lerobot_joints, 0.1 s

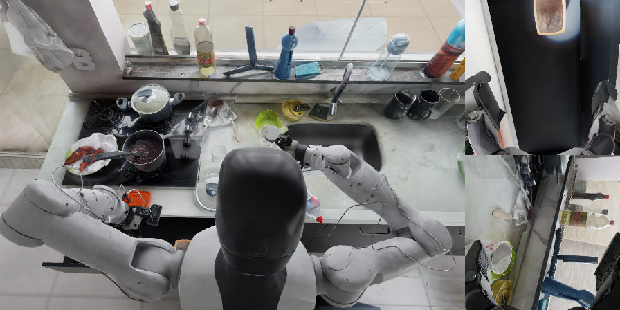R joints -12 -20 24 -120 -95 -27 -12, 440 -79 247, 43 85 -31, 22 24 95, 119. L joints -81 -47 129 -124 62 -23 29, 188 364 31, -6 -42 -90, -100 8 2, 103. Camera -100 27 1103, 50 2 -87, 3 -100 -1
{"right_j1.pos": -12.3, "right_j2.pos": -20.4, "right_j3.pos": 23.6, "right_j4.pos": -119.7, "right_j5.pos": -94.6, "right_j6.pos": -27.2, "right_j7.pos": -12.5, "right_grip.pos": 99, "left_j1.pos": -80.9, "left_j2.pos": -47.3, "left_j3.pos": 128.8, "left_j4.pos": -124.1, "left_j5.pos": 61.5, "left_j6.pos": -22.7, "left_j7.pos": 29.1, "left_grip.pos": 86}

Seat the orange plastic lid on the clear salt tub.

{"right_j1.pos": -12.3, "right_j2.pos": -20.4, "right_j3.pos": 23.6, "right_j4.pos": -119.7, "right_j5.pos": -94.6, "right_j6.pos": -27.2, "right_j7.pos": -12.5, "right_grip.pos": 100, "left_j1.pos": -78.8, "left_j2.pos": -47.0, "left_j3.pos": 126.8, "left_j4.pos": -111.0, "left_j5.pos": 62.3, "left_j6.pos": -27.1, "left_j7.pos": 39.6, "left_grip.pos": 87}
